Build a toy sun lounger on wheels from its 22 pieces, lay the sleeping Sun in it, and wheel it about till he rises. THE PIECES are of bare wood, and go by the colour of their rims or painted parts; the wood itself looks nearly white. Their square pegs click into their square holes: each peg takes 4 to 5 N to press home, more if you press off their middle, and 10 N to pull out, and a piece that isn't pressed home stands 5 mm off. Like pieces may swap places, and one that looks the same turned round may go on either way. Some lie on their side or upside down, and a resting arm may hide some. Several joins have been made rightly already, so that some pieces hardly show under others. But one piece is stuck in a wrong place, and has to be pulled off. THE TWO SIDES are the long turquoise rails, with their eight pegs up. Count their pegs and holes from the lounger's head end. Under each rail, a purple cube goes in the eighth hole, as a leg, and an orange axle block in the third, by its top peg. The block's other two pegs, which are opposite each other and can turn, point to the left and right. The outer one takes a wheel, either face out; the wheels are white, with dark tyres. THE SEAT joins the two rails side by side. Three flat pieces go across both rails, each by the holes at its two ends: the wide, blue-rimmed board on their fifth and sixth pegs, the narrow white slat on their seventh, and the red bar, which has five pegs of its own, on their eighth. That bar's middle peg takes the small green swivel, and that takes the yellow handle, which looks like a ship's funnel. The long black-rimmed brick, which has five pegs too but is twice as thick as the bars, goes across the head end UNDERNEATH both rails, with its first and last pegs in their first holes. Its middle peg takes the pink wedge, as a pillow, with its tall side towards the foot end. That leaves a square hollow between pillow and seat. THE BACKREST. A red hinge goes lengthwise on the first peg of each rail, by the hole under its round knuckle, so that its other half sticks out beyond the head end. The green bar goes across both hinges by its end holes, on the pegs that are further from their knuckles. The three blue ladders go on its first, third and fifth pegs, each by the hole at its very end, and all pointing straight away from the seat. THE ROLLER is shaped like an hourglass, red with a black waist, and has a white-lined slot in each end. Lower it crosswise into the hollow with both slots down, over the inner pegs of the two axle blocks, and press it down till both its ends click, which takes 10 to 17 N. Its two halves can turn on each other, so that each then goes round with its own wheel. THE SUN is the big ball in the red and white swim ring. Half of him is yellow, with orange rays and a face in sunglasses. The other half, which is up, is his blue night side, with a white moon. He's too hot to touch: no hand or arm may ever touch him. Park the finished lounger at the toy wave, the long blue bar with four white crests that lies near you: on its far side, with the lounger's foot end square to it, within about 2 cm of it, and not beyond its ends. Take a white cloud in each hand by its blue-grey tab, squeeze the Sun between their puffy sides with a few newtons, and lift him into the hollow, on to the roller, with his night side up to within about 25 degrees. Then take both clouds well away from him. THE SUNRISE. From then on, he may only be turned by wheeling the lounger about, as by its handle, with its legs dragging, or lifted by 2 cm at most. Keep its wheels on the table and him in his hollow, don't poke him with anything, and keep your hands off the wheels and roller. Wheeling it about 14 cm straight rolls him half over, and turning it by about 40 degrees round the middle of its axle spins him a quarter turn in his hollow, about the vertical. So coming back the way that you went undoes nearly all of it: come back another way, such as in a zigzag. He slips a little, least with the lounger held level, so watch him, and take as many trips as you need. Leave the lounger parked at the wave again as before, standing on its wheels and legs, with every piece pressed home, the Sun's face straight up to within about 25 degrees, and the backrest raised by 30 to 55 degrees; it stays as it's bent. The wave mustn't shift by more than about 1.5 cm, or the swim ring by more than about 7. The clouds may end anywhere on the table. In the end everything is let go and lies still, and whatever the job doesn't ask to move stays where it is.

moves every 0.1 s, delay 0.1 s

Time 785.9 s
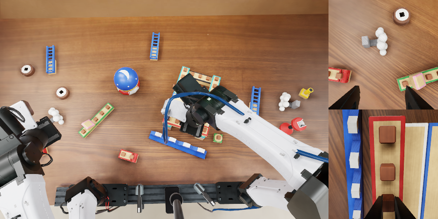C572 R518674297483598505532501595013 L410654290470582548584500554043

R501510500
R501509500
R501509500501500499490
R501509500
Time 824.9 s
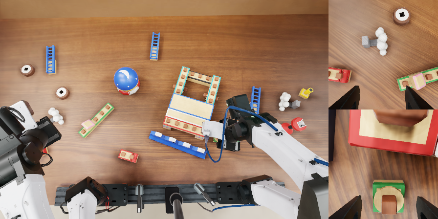C572 R551696289483598503517500598055 L410654290470582548584500554043

R497504500
R498504498
R498503497
R498503497
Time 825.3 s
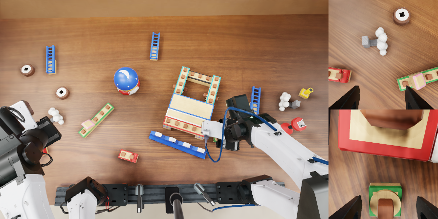C572 R551697289482598505517498598055 L410654290470582548584500554043

R498503497
R498503497
R499503498
R499502499
hold
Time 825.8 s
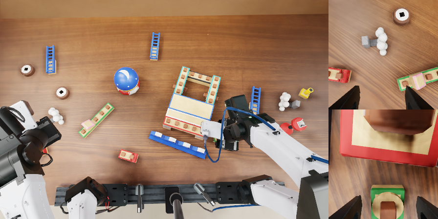C572 R550698289483598504518499598055 L410654290470582548584500554043

hold
hold
R501500501500500500460
R501500500500499500460
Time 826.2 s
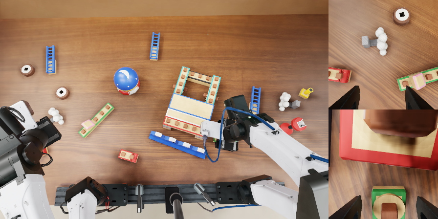C572 R550698289483598503518500598045 L410654290470582548584500554043

R500499501500499500467
R500499501500499500471
R500499501500500500471
R500499501500500500471
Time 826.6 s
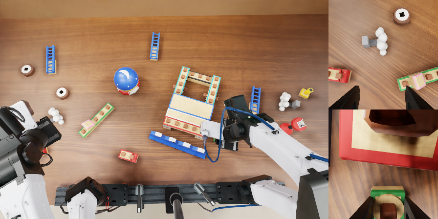C572 R550698289483598503518500598030 L410654290470582548584500554043

R501494501
R502489501
R501481503
R499473507503500500490
R498469512506500501490
R498470513506500501490
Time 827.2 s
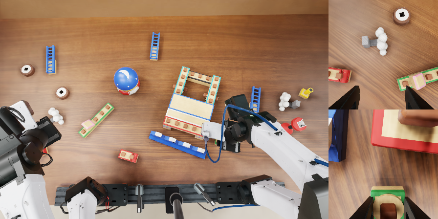C572 R551694286484599499518504598030 L410654290470582548584500554043

R498479511505500501490
R498486510505500501490
R499490508504500501490
R499491507504500500490
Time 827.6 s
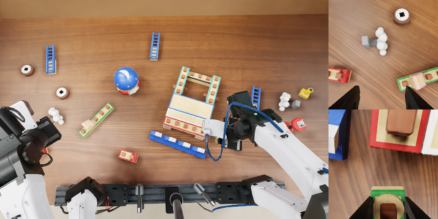C572 R550690287483599501518502598030 L410654290470582548584500554043

R499491507503500500490
R499491507503500500490
R500493507503500500490
R500496504
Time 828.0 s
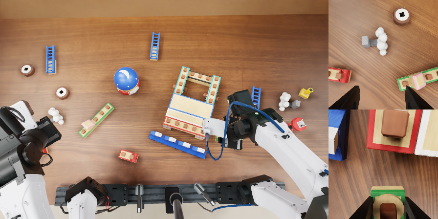C572 R550688288483598502518501598030 L410654290470582548584500554043

R500498502
hold
hold
hold
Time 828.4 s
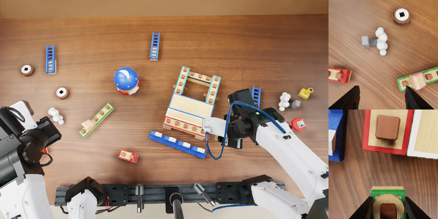C572 R550688289483598504518499598030 L410654290470582548584500554043

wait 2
R496489503
R491476506
R480461513501503501490
R472453516502505501490
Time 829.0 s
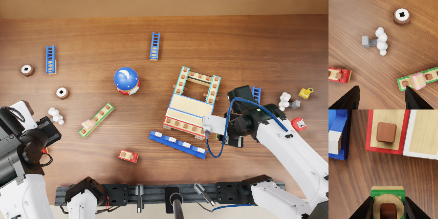C572 R549682290484599502517501598030 L410654290470582548584500554043

R463454517502507501490
R458460516500509501490
R456477512498511500490
R459491508498512500490
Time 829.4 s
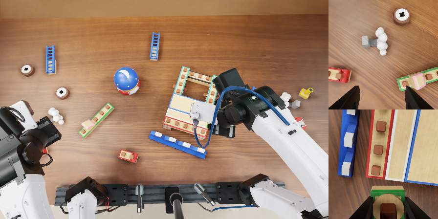C572 R534665296482598506519497598031 L410654290470582548584500554043

R465500504498511500490
R477503502497510500490
R481507503498508500490
R483511503499507500490
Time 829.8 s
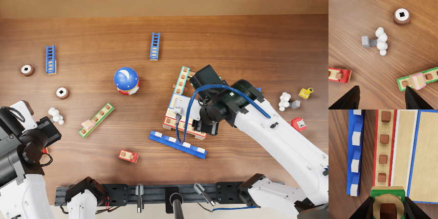C572 R525664296483598505525499597031 L410654290470582548584500554043

R484513502499505500490
R487513501499505500490
R490513500499504499490
R493512499499503499490
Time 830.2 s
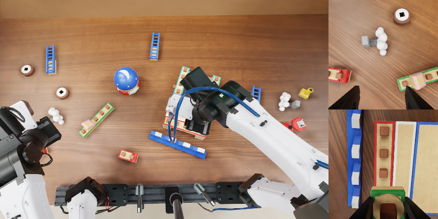C572 R520666297482598507528498596031 L410654290470582548584500554043

R496514498498503499490
R497516498498503499490
R498519497497502498490
R500521494496502497490
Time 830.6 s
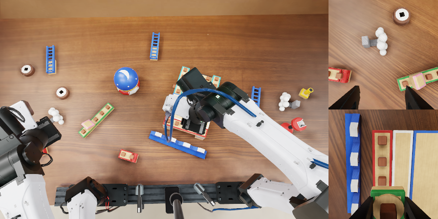C572 R518666299480598509530497595031 L410654290470582548584500554043

R502520494496501497490
R503517494496501497490
R503515494497501497490
R503515494497501497490
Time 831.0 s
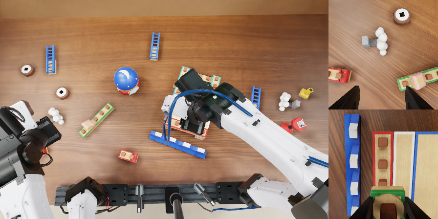C572 R517668299481598509530497595031 L410654290470582548584500554043

R503515494497501497490
R503515494497501498490
R502511495497501498490
R501506497
R500503499
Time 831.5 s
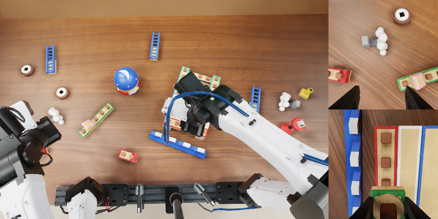C572 R518671297483598507531499595031 L410654290470582548584500554043

hold
hold
hold
hold
